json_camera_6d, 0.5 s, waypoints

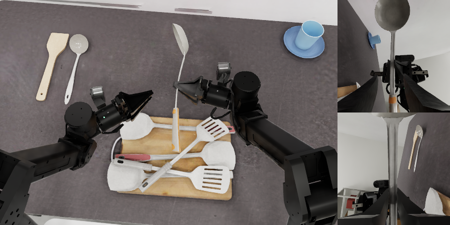R 22 -72 781, -94 -27 18, 11 25 96, 11. L -57 -41 767, 86 -48 20, 10 -23 -97, 38. Camera 854, 2 -43 -90
{"right": {"position": [0.022, -0.072, 0.781], "rotation": [0.308, -0.929, 0.203, 0.114, 0.248, 0.962], "gripper": 0.011}, "left": {"position": [-0.057, -0.041, 0.767], "rotation": [-0.508, -0.848, 0.148, 0.102, -0.229, -0.968], "gripper": 0.038}}

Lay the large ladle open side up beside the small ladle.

{"right": {"position": [0.025, -0.087, 0.776], "rotation": [0.294, -0.927, 0.231, 0.028, 0.250, 0.968], "gripper": 0.000}, "left": {"position": [-0.044, -0.026, 0.755], "rotation": [-0.492, -0.847, 0.199, 0.021, -0.240, -0.970], "gripper": 0.037}}
